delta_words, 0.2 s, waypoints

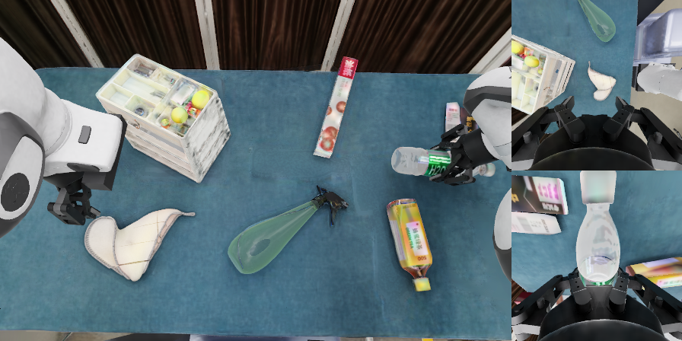R 438 786 315, -34 94 4, -13 -1 -99, 60. L -245 530 177, -1 100 0, -9 0 -100, 85. Camera 855, 0 93 36, 100 -1 0

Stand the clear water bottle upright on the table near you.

R left 24 up 52 near 29 tipnear 1 cw 7 tipright 9 close 41
